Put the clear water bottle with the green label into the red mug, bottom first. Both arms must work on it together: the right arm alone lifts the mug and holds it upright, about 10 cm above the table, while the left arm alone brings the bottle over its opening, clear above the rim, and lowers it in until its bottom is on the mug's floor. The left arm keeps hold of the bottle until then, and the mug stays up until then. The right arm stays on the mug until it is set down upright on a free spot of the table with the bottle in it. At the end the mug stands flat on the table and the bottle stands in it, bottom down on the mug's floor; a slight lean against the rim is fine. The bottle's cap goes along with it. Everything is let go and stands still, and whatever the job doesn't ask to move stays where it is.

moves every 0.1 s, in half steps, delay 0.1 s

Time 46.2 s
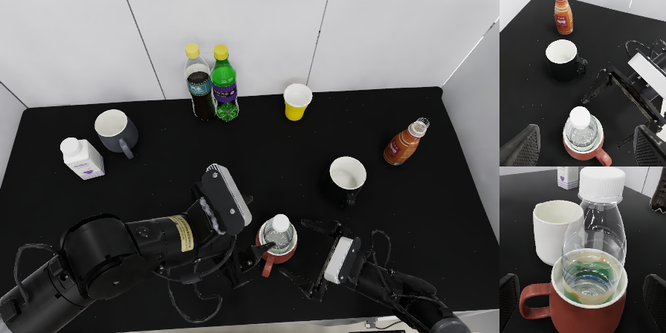C565 R521661282417530547549498587100 L503617282568566533544500410070

R517478489
R513480489
R513480491
R510480493
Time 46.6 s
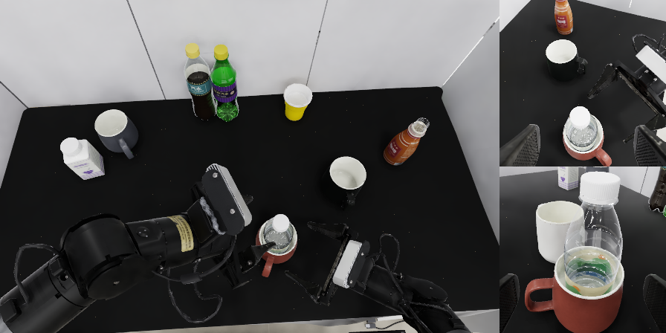C565 R524659280417531547549499587100 L503617282568566533544500410070

R510480495
R510480497
R506482500
R504484502
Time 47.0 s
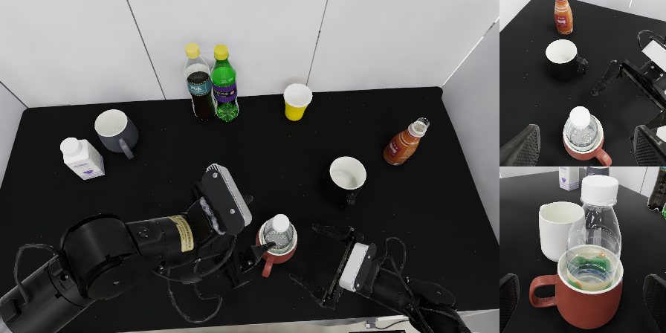C565 R526657278417531546549500587100 L503617282568566533544500410070

R502486504
R502486504
R500486504
R500488504
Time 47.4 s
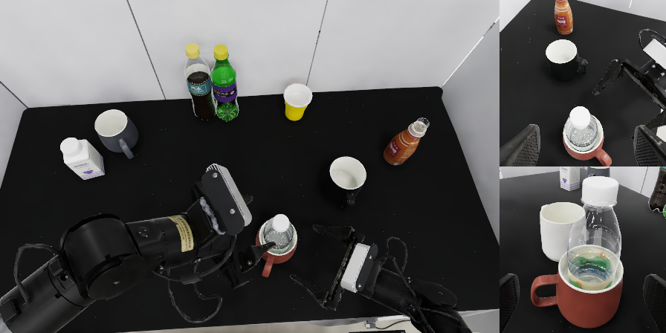C565 R526657278417530546548500587100 L503617282568566533544500410070

R500490504
R500494502
R500496502
hold
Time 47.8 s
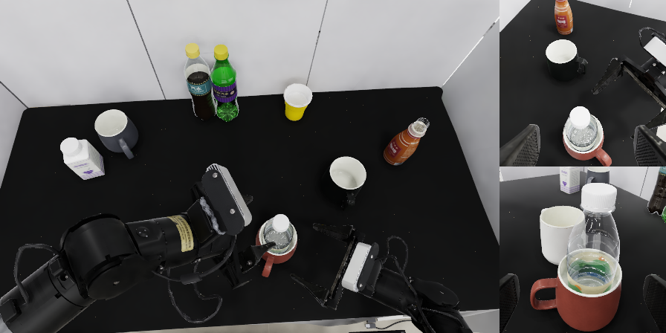C565 R526656278416529546548499588100 L503617282568566533544500410070

hold
hold
hold
hold
hold
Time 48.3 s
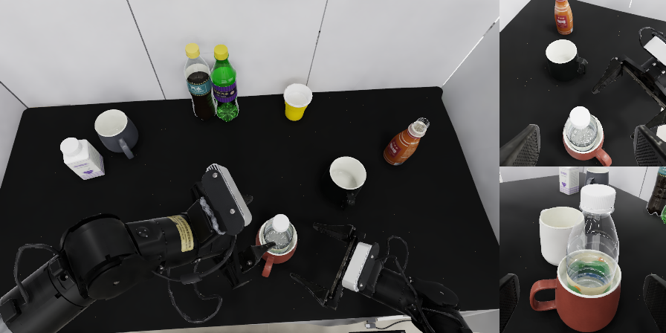C565 R526656278416529547549499587100 L503617282568566533544500410070

hold
hold
hold
hold
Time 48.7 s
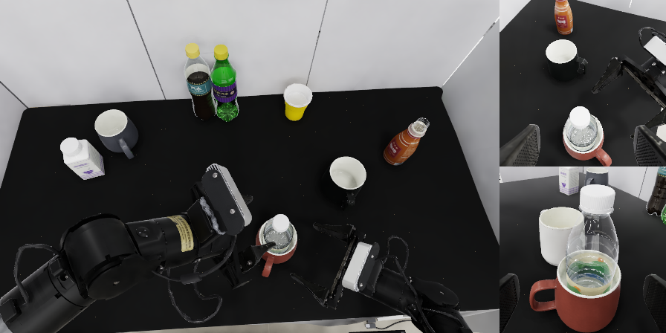C565 R526656278416529547549499587100 L503617282568566533544500410070

hold
hold
hold
hold
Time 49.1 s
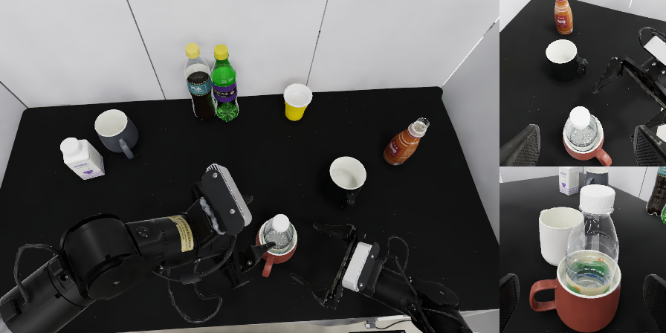C565 R526656278416529547549499587100 L503617282568566533544500410070

done
